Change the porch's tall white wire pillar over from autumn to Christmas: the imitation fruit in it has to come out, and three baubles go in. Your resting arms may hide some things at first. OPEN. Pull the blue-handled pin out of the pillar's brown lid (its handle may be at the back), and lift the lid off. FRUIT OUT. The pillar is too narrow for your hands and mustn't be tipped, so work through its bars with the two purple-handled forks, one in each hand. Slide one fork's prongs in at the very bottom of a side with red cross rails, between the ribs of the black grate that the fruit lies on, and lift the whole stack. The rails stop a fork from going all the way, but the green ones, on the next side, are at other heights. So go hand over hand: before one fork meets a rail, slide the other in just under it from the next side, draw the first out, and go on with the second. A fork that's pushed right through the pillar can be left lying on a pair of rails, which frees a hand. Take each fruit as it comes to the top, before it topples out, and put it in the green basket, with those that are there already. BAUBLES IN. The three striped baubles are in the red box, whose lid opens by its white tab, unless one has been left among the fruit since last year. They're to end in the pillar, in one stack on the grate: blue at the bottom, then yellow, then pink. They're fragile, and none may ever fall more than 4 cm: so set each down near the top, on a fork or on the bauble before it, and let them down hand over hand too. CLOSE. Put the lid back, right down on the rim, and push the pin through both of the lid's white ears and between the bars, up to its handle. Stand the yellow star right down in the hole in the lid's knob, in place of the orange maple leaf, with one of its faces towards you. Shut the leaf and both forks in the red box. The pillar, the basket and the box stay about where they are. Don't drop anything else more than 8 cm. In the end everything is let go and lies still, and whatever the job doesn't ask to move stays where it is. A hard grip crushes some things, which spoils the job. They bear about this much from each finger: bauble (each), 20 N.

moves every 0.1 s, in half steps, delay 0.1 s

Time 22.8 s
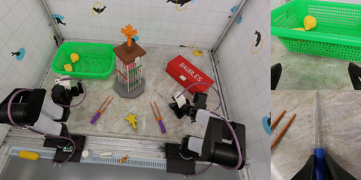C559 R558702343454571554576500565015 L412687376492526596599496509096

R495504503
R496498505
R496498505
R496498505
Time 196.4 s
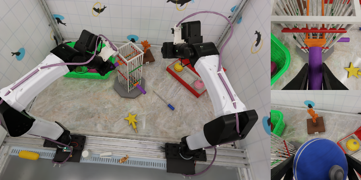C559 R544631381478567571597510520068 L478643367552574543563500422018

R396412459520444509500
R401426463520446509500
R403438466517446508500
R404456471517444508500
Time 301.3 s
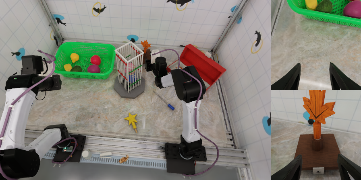C559 R528687422473526593596499528050 L407659354492581558599501512040

R488548534485496495500
R489548528485496495500
R491544527487496494500
R490540532488496496500
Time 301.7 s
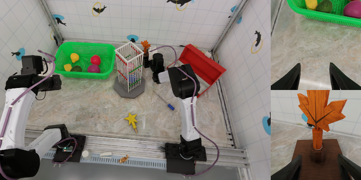C559 R525690431473526593596499528050 L407659354492581558599501512040

R491540527488496496500
R493540519488496496500
R495540515488496496500
R496538509488496496500
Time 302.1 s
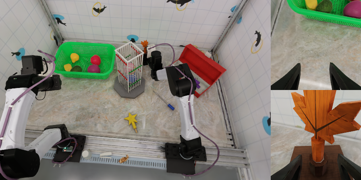C559 R524691436473525593596499528050 L407659354492581558599501512040

R498536508488496496500
R495532508491496496500
R495530510491496496500
R495530510491496496500
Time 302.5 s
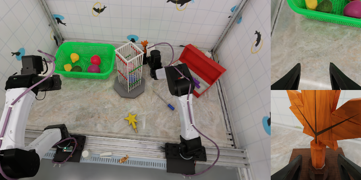C559 R523692439473525593596499528050 L407659354492581558599501512040

R499530506491496496500
R499530498491496496500
R500532496488496496500
R499532494488496496500
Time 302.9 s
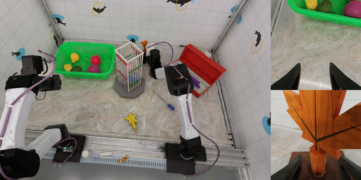C559 R522692441473524593596499528050 L407659354492581558599501512040

R501530494488496496500
R501530494491496496500
R499526494491496496500
R495520496493496497500
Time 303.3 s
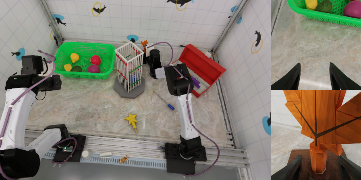C559 R522694440473526592596499529050 L407659354492581558599501512040

R496512498
R497502499
hold
R500496500
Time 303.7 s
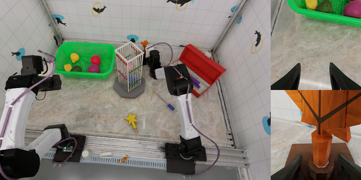C559 R522696440472530591595500530050 L407659354492581558599501512040

R500496500
R500496500
R500496500
R501496502
R501496502
R500496500
R500496500
R500496500501500502494
R501496502501500502494
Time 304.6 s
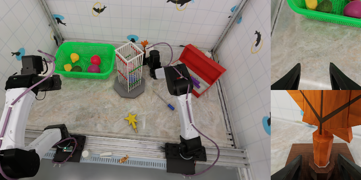C559 R522696440471530591595499530049 L407659354492581558599501512040

R501496502501500502488
R500496500501500502488
R500496500501500502488
R500496500501500502488
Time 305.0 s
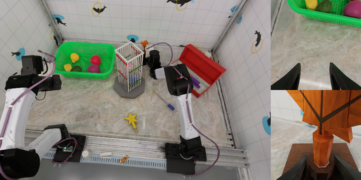C559 R522696440471530591595499530035 L407659354492581558599501512040

R498496501501500502488
R500496500500500500488
R500496500502500499494
R500496500502500499494
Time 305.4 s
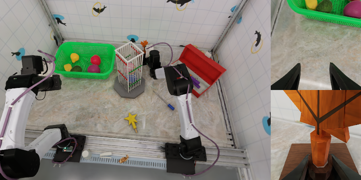C559 R522696440471530591595499530028 L407659354492581558599501512040

R498482497497498499494
R496468493493496497504
R493440485492490498500
R491414478492482498500
R493384467493474500500
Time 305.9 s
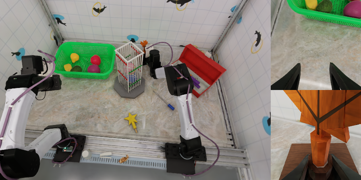C559 R521695439469532590595500533028 L407659354492581558599501512040

R502360461497472499500
R512348455500472500500
R513352449497474499500
R509360443493474497500
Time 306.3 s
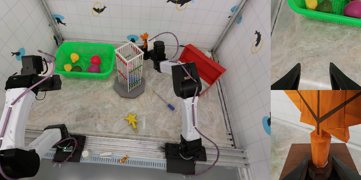C559 R521677436458533585590501544028 L407659354492581558599501512040

R506366437491476496500
R500358436492478498500
R499342439497480499500
R497328436500484500500
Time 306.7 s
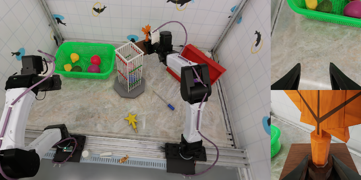C559 R521660429449537578585504553028 L407659354492581558599501512040

R499366449502488499500
R498370444502490499500
R494374438499492498500
R490362428499492498500
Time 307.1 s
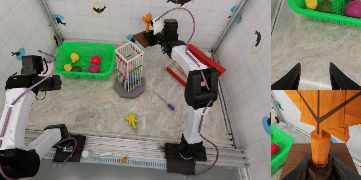C559 R520642424445535576582504558028 L407659354492581558599501512040

R478340412507494500500
R483366423510496501500
R472372414512496500500
R470400418510500501500
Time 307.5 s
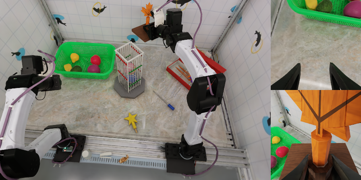C559 R518625416442534575580503560028 L407659354492581558599501512040

R468414416507504500500
R467416414510506501500
R468436411511508503500
R471460412508508502500
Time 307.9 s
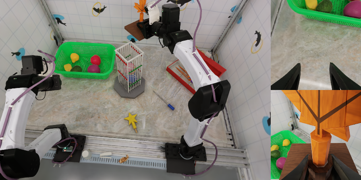C559 R509613405439530573577500564028 L407659354492581558599501512040

R478480427507510503500
R477486437508510505500
R482486445510510505500
R491478456510510505500
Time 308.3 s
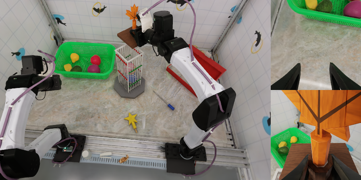C559 R501616394439532572576500565028 L407659354492581558599501512040

R495472463511510507500
R501468468514510508500
R504470469513508509500
R504470472511508507500
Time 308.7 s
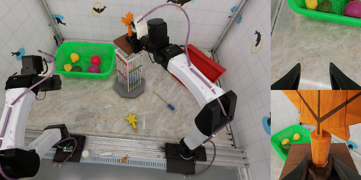C559 R497620388439533572576500565028 L407659354492581558599501512040

R506468475511506507500
R507468477511506507500
R507470477510506505500
R508468479510506505500
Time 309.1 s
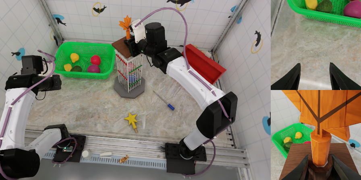C559 R495622386438534571575500566028 L407659354492581558599501512040

R508468479510506505500
R509468480510506505500
R511466484511506507500
R512466485509506506500
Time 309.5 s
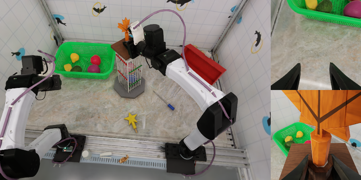C559 R494622384438534571575500566028 L407659354492581558599501512040

R514466489509506506500
R514466489509506506500
R514466489509506506500
R514466489509506506500
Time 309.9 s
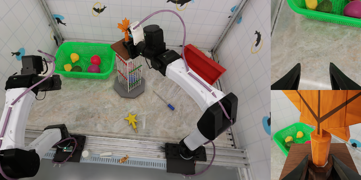C559 R494622384438534571575500566028 L407659354492581558599501512040

R512468490509506506500
R508474495508504505500
R504488500
hold
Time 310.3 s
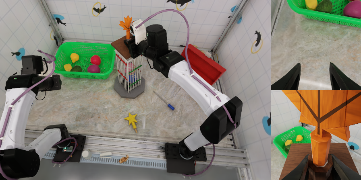C559 R495617382438529573576499564028 L407659354492581558599501512040

R499508503
R498508501
R498506501
R498506501
R498506501
R498506501
R498506501
R498506501
R498506501
R499510503500500500500
R499514503503502501500
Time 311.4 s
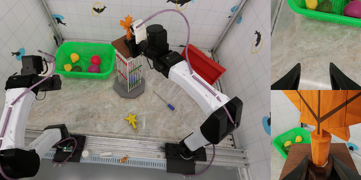C559 R496617382439528574577499564028 L407659354492581558599501512040

R499520503
R499516503
R501502502505500504500
R501496502505500504500
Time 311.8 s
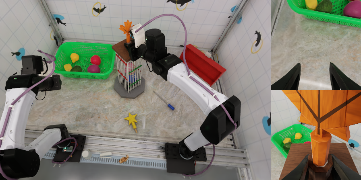C559 R495623382439531573577499564028 L407659354492581558599501512040

R503494501505500504500
R503498498
R503502498501500502500
R503502498
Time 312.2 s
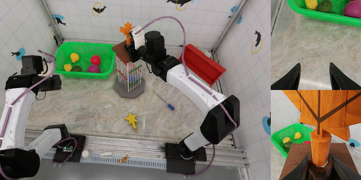C559 R495626383439530574577499564028 L407659354492581558599501512040

R503492498
R503492498
R503492498
R503492498
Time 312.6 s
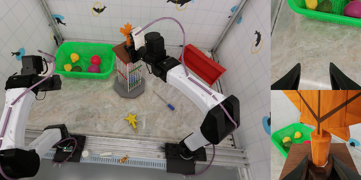C559 R495626382439530574577499564028 L407659354492581558599501512040

R503492498
R503494498
R503494498
R501494497
R501492497
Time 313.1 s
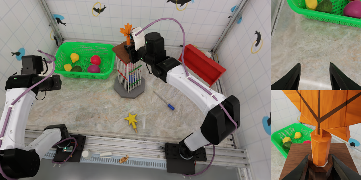C559 R495626382439530574577499564028 L407659354492581558599501512040

R501492497
R502492499
R502494499
hold
hold
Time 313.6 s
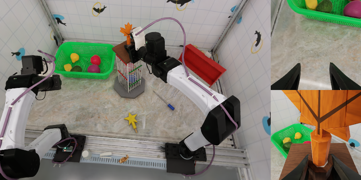C559 R496626382439529574577499564028 L407659354492581558599501512040

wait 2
R501498502
R502498503503502501500
R502502503
R502508503
R501514502
R501518502500500500500
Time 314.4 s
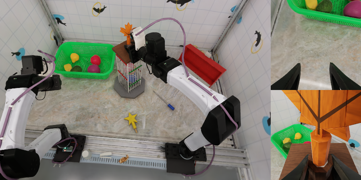C559 R496626382439529574577499564028 L407659354492581558599501512040

R500518500
R500516500
R500518500
R500518500
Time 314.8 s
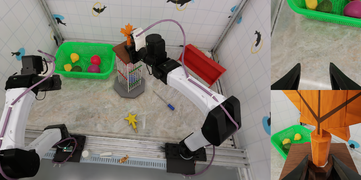C559 R496626382439527575577499563028 L407659354492581558599501512040

R500518500
R500518500
R501518502
R500518500
